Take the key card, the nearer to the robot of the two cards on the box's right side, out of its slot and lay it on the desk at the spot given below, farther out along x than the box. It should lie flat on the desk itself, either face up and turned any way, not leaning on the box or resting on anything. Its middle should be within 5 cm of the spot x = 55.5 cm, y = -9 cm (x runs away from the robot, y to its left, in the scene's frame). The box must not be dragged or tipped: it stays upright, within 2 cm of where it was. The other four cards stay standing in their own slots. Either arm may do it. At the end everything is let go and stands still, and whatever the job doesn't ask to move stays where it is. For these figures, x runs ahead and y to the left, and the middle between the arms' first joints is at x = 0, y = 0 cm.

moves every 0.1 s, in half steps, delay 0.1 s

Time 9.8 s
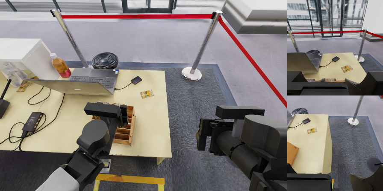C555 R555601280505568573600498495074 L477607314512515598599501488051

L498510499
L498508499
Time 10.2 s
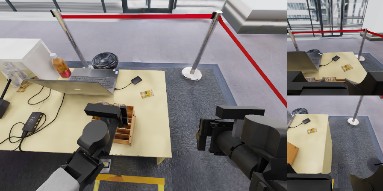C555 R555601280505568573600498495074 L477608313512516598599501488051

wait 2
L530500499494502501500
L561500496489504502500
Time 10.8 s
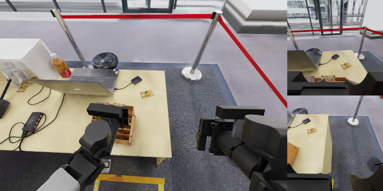C555 R555601280505568573600498495074 L478609313512519597599502487051

L593508513483502503500
L588520517479498505500
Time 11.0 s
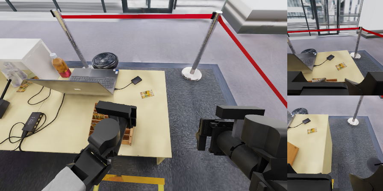C555 R555601280505568573600498495074 L488607312518520596598502482051

L586530520477498506500
L583536523477498506500
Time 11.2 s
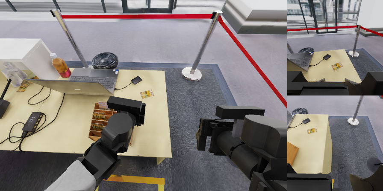C555 R555601280505568573600498495074 L495607313519524595598502480051

L582538529478498507500
L574550536478498507500
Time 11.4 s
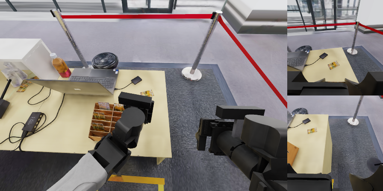C555 R555601280505568573600498495074 L502608315520529594598502479051

L568558542478498507500
L563564546478500507500
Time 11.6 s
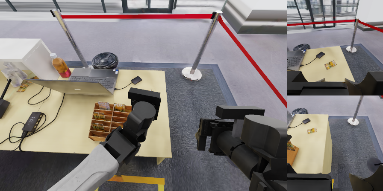C555 R555601280505568573600498495074 L507609318520532593597502478051

L555574547478502507500
L549580548478504504500
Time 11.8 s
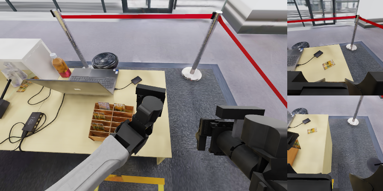C555 R555601280505568573600498495074 L511613322520536591598502478051

L545584548478506504500
L542590545478506504500
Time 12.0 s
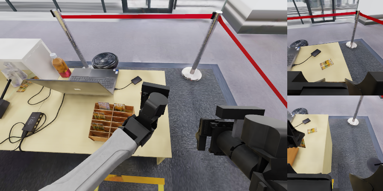C555 R555601280505568573600498495074 L516619326520541589597503477051

L529596546478506504500
L520598545478506504500
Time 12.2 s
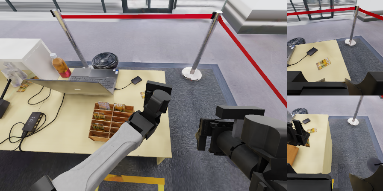C555 R555601280505568573600498495074 L519624330521545587597503475051

L518604541479506503500
L516606537483506500500
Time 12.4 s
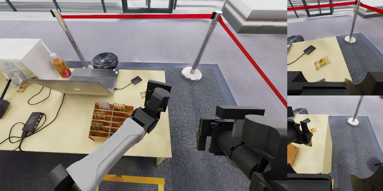C555 R555601280505568573600498495074 L519629333521548585596503474051

L516584523487504501500
L516570516491504499500
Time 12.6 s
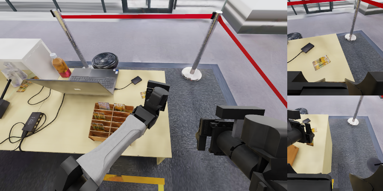C555 R555601280505568573600498495074 L519637337521553582596503473051

L517552514
L521544526
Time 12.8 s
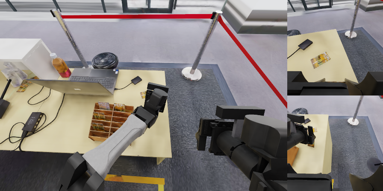C555 R555601280505568573600498495074 L519642337521555581596503473051

L523546537
L522546539
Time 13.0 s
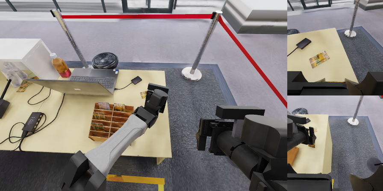C555 R555601280505568573600498495074 L520644338522556580596503472051

L517550531
L513548523
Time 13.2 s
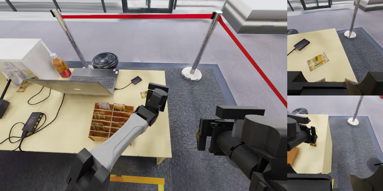C555 R555601280505568573600498495074 L521647341522555581596502472051

L514546519
L511546515
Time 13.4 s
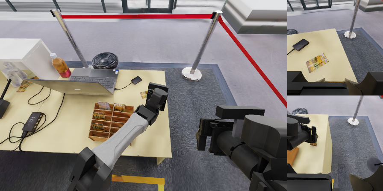C555 R555601280505568573600498495074 L521647342522554581596502472051

L513550513
L511552512
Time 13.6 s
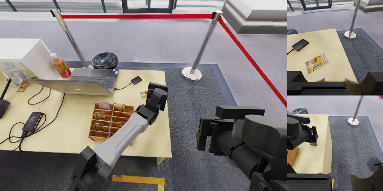C555 R555601280505568573600498495074 L521648343523554581596502472051

L511554512
L510554510
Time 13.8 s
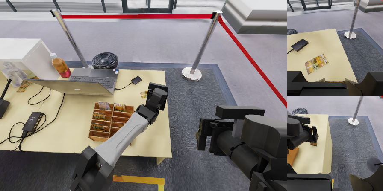C555 R555601280505568573600498495074 L522649343523554581596501472051

L509556508
L510552507
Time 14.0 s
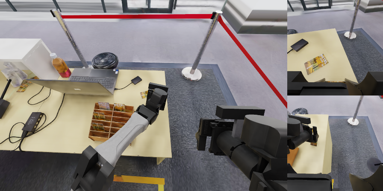C555 R555601280505568573600498495074 L522649344523554581596501472051

L509552504
L509550504
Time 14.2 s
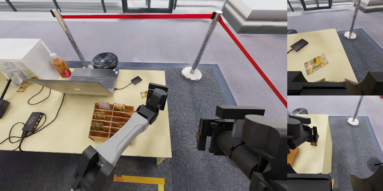C555 R555601280505568573600498495074 L522650344523554581596501472051

L508550503
L509550504
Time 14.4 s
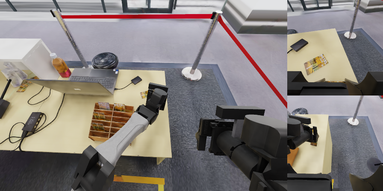C555 R555601280505568573600498495074 L522650344523554581596501472051

L509548504
L507546500
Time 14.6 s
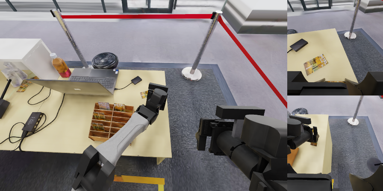C555 R555601280505568573600498495074 L522651345523553581596501472051

L505534496
L503516495
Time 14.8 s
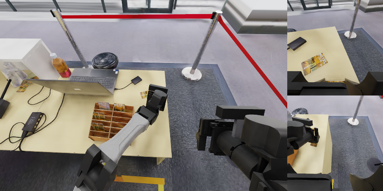C555 R555601280505568573600498495074 L522654345523554581596501472052

L504502498
L503492499
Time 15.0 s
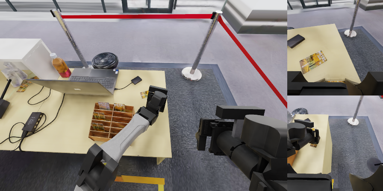C555 R555601280505568573600498495074 L522657345523555580596502472052

L502492501
L502492501
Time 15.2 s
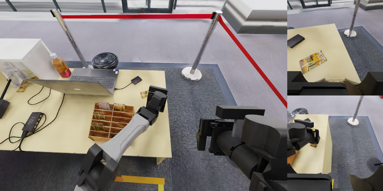C555 R555601280505568573600498495074 L522657345523555580596501472052

L502492501
L502492501
L499492502
L499492502
L501492503
L502492501
L502492501502500501523
L502492501502500501523
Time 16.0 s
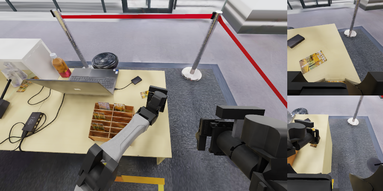C555 R555601280505568573600498495074 L522657345523555580596501472055

L499492502500500500516
L499492502
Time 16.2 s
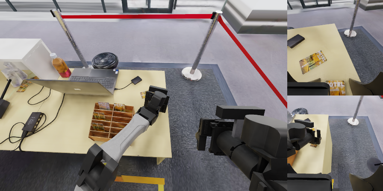C555 R555601280505568573600498495074 L522657345523555580596501472076

L498470489
L497450476
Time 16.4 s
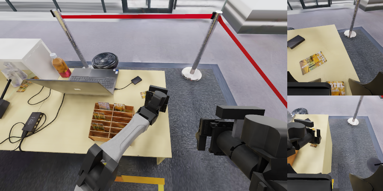C555 R555601280505568573600498495074 L523656345523555580596501472074

L491422450
L487388428
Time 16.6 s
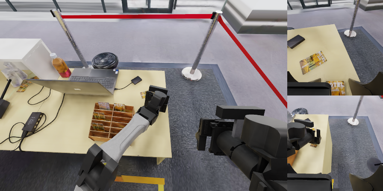C555 R555601280505568573600498495074 L522657344523556580596502472074

L495384441
L506392470510498492500
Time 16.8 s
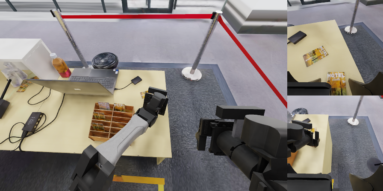C555 R555601280505568573600498495074 L520654338522559577596503471074

L502428489511496495500
L490470493504494498500
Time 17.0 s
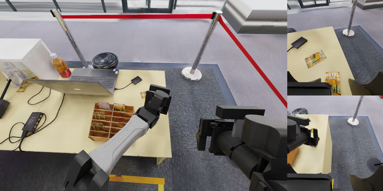C555 R555601280505568573600498495074 L522646336524557579595502469074

L486486495502492501500
L485486497503492499500
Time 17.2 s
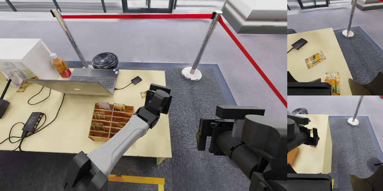C555 R555601280505568573600498495074 L523644336525556579595501469074

L489480498503494499500
L493474500504496498500
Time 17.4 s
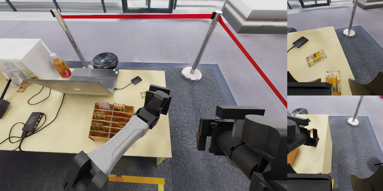C555 R555601280505568573600498495074 L521646335523557579596502471074

L499466504507498497500
L501468503505498496500
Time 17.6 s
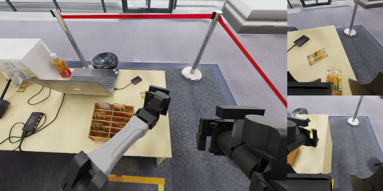C555 R555601280505568573600498495074 L521646335522557579596502472074

L502482504
hold
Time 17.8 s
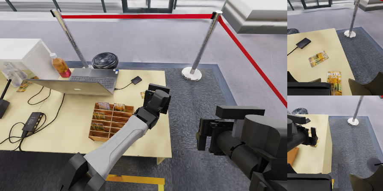C555 R555601280505568573600498495074 L521642336522555580596502473074

L502512501
L503512499
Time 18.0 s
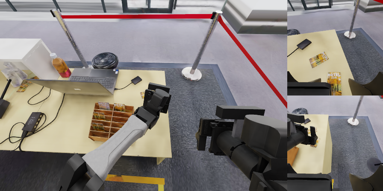C555 R555601280505568573600498495074 L521641336522555581596501473074

L502512501
L502512501
L502512501
L503512499
L502512501
L502510501
L502510501
L502510501
L502510501
L502510501
L502510501
L502510501
L503508499
L502504501
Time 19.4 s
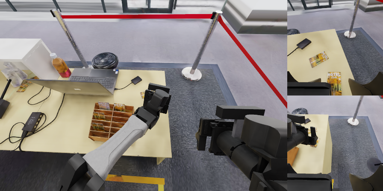C555 R555601280505568573600498495074 L521642336522555580596502473074

hold
L502494501
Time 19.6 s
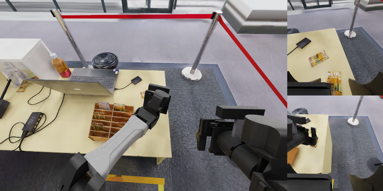C555 R555601280505568573600498495074 L521643336522556580596502473074

L502494501
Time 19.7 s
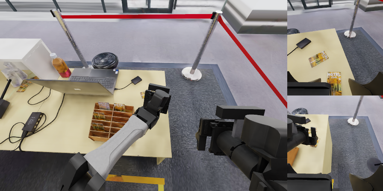C555 R555601280505568573600498495074 L521642336522556580596502473074

done
